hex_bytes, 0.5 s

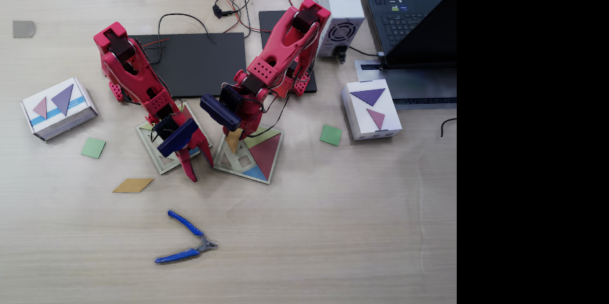R -47 608 184, 55 61 -57, 73 -3 68, 43. L 17 583 254, -14 97 -18, 94 8 -32, 27. Camera 622, 1 94 34, 100 -1 0

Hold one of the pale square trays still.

7E27F87F4800800800A2280C80883E7FE8077FDCBE
